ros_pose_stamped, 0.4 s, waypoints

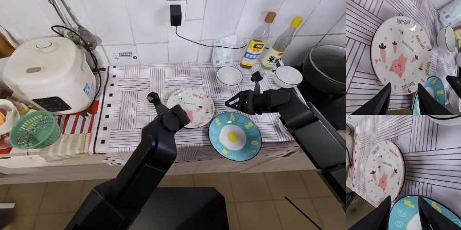R 534 -189 89, 36 63 -69, 14 -77 -62, 39. L 480 3 102, 63 -37 -69, 25 -74 62, 39. Base. Camera 219 27 572, 49 0 -87, 0 -100 -1
right_pose: {position: {x: 0.5337, y: -0.1893, z: 0.0893}, orientation: {x: -0.919, y: -0.002, z: -0.198, w: 0.340}}
right_gripper: {position: 0.0395}
left_pose: {position: {x: 0.4799, y: 0.0030, z: 0.1018}, orientation: {x: 0.890, y: 0.229, z: 0.281, w: 0.278}}
left_gripper: {position: 0.0385}
base: {forward: 0.0000, left: 0.0000, turn_left: 0.000}

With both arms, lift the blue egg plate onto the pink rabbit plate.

right_pose: {position: {x: 0.4515, y: -0.2553, z: 0.1087}, orientation: {x: -0.909, y: 0.110, z: -0.249, w: 0.315}}
left_pose: {position: {x: 0.4490, y: -0.0570, z: 0.1049}, orientation: {x: 0.904, y: 0.128, z: 0.265, w: 0.308}}
left_gripper: {position: 0.0398}
base: {forward: 0.0000, left: -0.0001, turn_left: 0.000}
